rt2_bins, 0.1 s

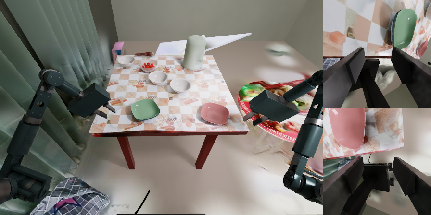R 544 -412 102, 12 35 -93, -19 -91 -37, 48. L 590 246 106, 18 -48 -86, 25 -83 51, 43. Base. Camera 106 1 655, 69 -1 -73, -1 -100 0

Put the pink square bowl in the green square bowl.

0 141 133 125 147 126 119 152 128 128 128 128 128 128 114 128 128 128
